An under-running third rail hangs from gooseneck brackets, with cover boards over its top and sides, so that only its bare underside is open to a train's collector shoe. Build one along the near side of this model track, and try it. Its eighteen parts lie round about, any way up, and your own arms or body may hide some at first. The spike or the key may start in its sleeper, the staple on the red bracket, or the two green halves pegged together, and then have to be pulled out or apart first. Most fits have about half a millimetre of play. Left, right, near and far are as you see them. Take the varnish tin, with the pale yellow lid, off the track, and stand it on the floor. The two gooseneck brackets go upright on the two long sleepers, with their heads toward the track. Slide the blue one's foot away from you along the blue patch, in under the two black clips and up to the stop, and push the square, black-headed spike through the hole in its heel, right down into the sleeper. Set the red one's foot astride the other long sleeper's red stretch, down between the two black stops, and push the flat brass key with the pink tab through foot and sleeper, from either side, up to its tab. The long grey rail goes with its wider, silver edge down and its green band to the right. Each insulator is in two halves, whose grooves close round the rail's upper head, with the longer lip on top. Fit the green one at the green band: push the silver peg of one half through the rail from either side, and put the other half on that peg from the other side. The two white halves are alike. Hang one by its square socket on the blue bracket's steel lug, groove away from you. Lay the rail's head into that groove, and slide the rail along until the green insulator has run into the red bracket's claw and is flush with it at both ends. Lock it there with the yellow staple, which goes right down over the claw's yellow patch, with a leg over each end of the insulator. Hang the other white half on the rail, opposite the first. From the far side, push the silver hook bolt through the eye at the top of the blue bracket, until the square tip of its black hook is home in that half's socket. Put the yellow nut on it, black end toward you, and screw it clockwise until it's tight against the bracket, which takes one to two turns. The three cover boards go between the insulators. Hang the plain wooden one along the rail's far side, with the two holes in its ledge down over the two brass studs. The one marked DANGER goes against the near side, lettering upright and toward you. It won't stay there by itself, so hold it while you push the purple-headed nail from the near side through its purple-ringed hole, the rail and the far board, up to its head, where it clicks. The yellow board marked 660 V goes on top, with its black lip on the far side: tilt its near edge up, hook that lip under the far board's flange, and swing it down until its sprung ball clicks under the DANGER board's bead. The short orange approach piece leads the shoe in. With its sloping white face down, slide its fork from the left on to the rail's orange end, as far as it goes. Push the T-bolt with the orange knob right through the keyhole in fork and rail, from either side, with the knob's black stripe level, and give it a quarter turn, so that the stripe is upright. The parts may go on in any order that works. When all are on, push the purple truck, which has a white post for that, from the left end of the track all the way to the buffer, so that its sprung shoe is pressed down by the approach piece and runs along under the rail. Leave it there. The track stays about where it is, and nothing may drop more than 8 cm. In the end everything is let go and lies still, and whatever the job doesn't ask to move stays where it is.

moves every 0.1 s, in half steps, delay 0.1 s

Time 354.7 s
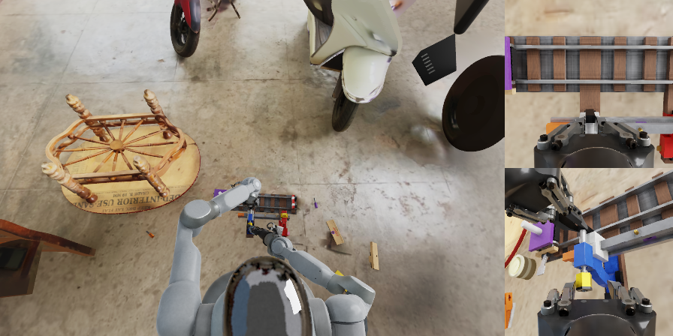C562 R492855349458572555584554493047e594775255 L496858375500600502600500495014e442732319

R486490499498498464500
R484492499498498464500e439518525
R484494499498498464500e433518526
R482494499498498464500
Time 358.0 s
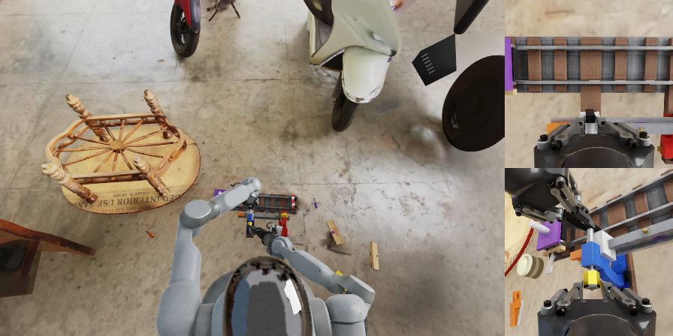C562 R490853349448565556576565495025e596775253 L495858376500600502600500495014e442732319

R502502502502502540490
R502502502502500540490
R502502502502500538490
R502502504502502538490e475514489
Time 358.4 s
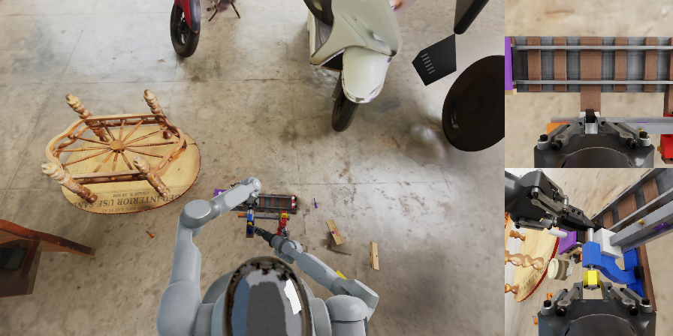C562 R491852349430543557551586497025e596775250 L495858376500600502600500495014e442732319

R500502504502502540490e464518494
R500502506502502540490
R500502506500502538490
R500502506500502538490
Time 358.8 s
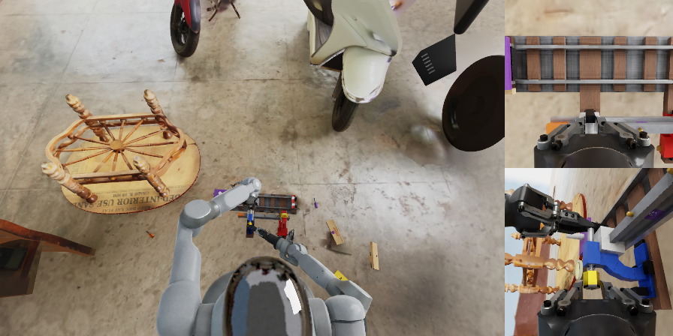C562 R492851349421521557524597498025e589778251 L496858375500600502600500495014e442732319

R500504506502502538490
R498504506502502540490
R498506506501500522490
R496506506
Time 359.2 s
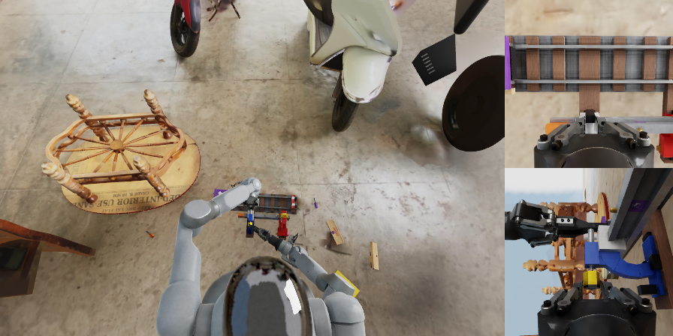C562 R493851349418501558501600500025e579781258 L496858375500600502600500495014e442732319

R498502502
hold
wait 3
R498502502500500500524
R498502502500500500524
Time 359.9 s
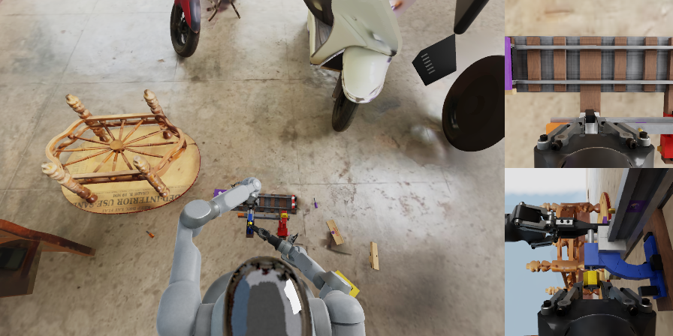C562 R493851349418499558499600500027e576781260 L495858375500600502600500495014e442732319

R498502502500500500521
R498500500500500500507
hold
hold
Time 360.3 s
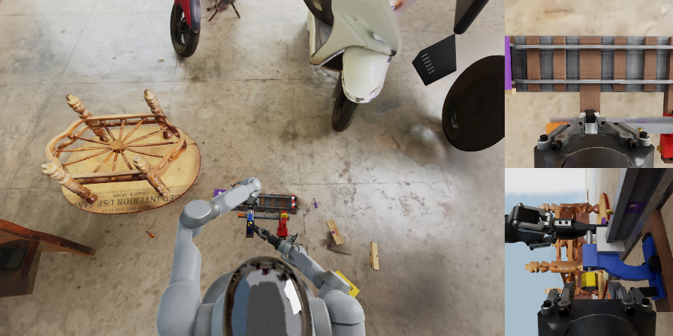C562 R493852350419500558500600500048e577781259 L496858375500600502600500495014e442732319

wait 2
R500500498499500484500
R500502498498500466500
R506486502500498464500
R504482504500498464500
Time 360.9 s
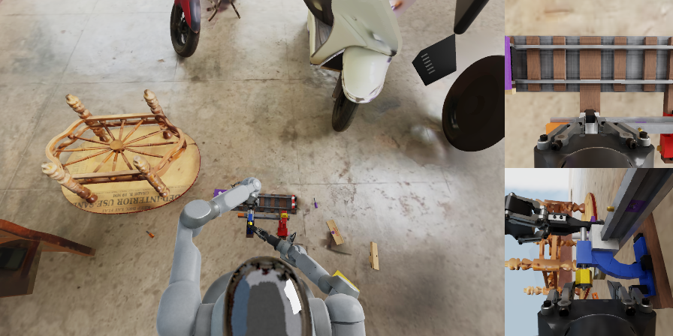C562 R492854349420518557520598497048e585779253 L496858375500600502600500495014e442732319

R502484502500500464500
R498484498500498464500
R498486500500498464500
R498486502500498464500e515494487
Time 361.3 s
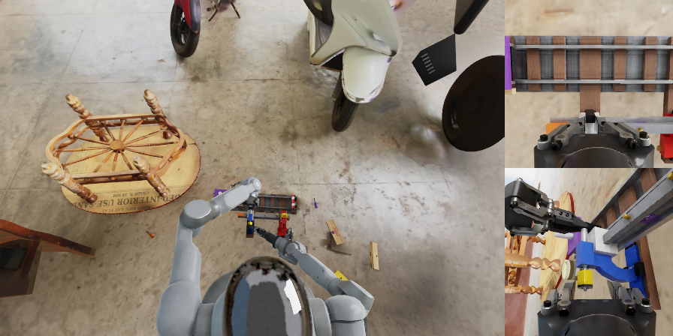C562 R492854350428541557547588496048e594776249 L496858375500600502600500495014e442732319

R494490496500498464500e505500490
R494488500500500464500
R494488502500500464500
R492488500500498464500
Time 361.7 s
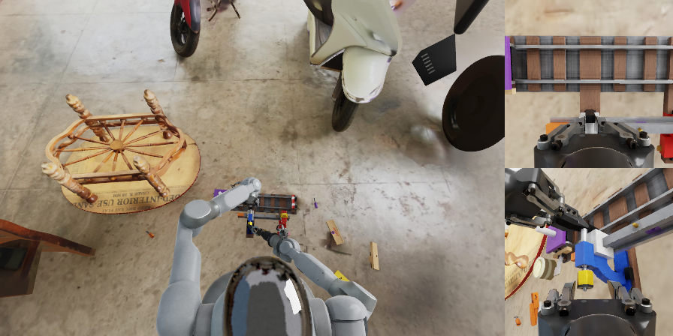C562 R492855349444561556571571495048e595776249 L496858375500600502600500495014e442732319

R488488501498498464500
R486490499498498464500
R486490501500498464500
R486492499498498464500e447516521
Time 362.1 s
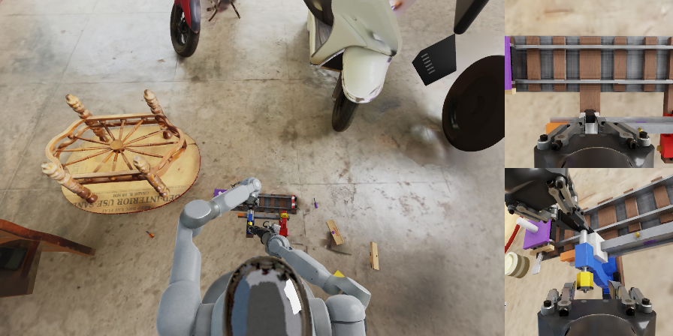C562 R492855350463575555588547494048e589778254 L496858375500600502600500495014e442732319

R484492499498498464500e439518523
R482492499498498464500
R486494501498498464500
R488498499498498464500
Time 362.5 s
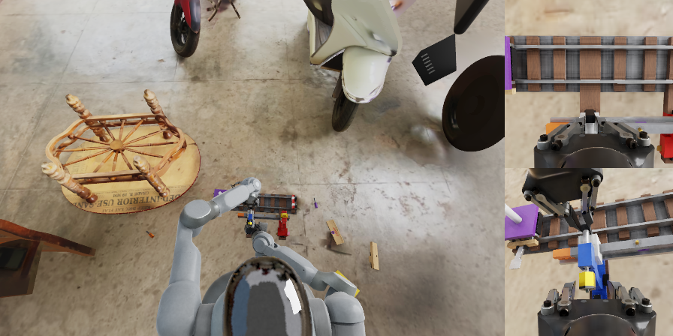C562 R491855350486583553598521494048e578780259 L496858375500600502600500495014e442732319

R488498499498498462500
R488500499496498462500
R486500499496498464500e429492552
R490500499498500462500e429486552
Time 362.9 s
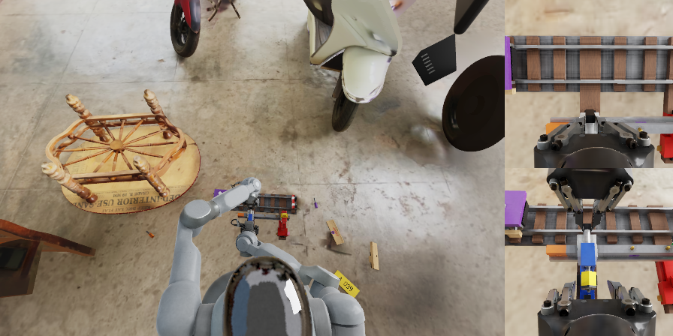C562 R491856350510585551600493494048e565780266 L496858375500600502600500495014e442732319

R492500498499498476460
R488502497500498494460
R500504500500500500463
R500502500500500500477
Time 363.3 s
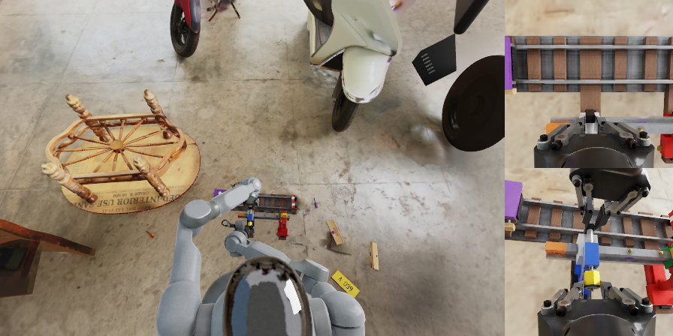C562 R490856349518584551598482494024e558779271 L495858375500600502600500495014e442732319

R500502500500500500477
R500502500500500500477
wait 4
R498502500501500518490
R498502500502500534490
R502502500502500540490
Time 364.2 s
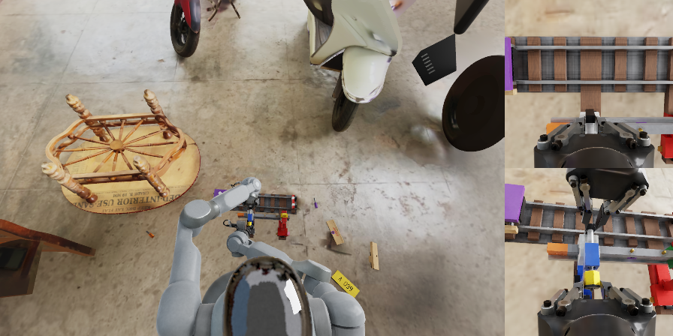C562 R490856350509585552600494494024e564779269 L495858376500600502600500494014e442732319

R502500500502500540490
R502500500502500540490
R502500500500500540490e577488476
R502500500500500540490e573486474
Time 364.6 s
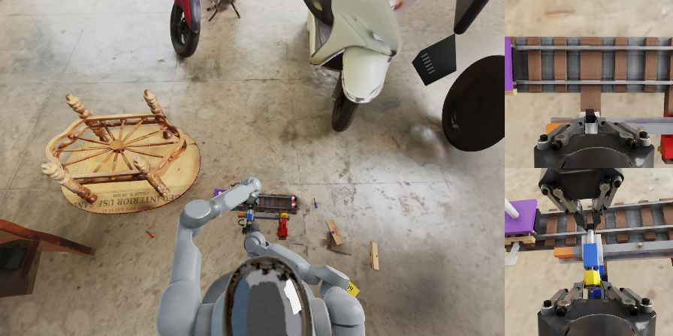C562 R489855350484583553597523494024e579779263 L495858376500600502600500495014e442732319

R502500500502500540490
R502500500502502540490
R502500500502502540490
R502500500502500540490
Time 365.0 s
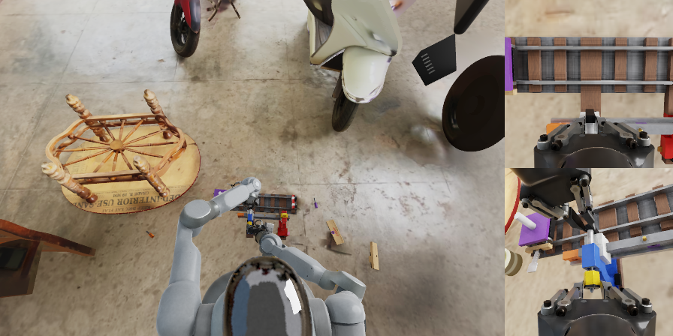C562 R490854350461574555586550494024e591776257 L495858376500600502600500495014e442732319

R504502500502500540490
R504502502502500538490
R504502500502502538490
R504502502500502538490e501504472
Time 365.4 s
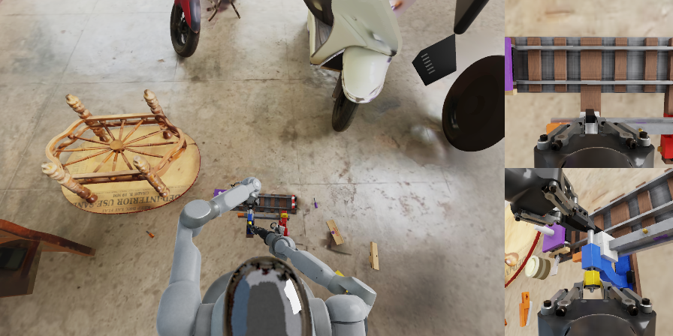C562 R490853350441558556568573496024e596775251 L495858376500600502600500495014e442732319

R504504502500500538490e491508478
R504502504502502538490
R502504502502502538490
R502504502500502540490
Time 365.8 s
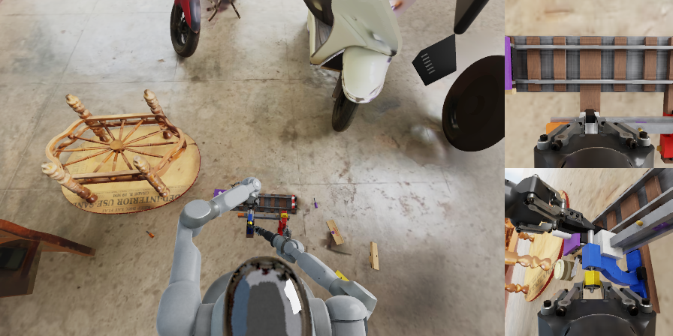C562 R491852350427538557545589498024e594776249 L496858375500600502600500495014e442732319

R502504504500502540490
R500506504500502538490
R500506504500500538490
R500504504500500538490
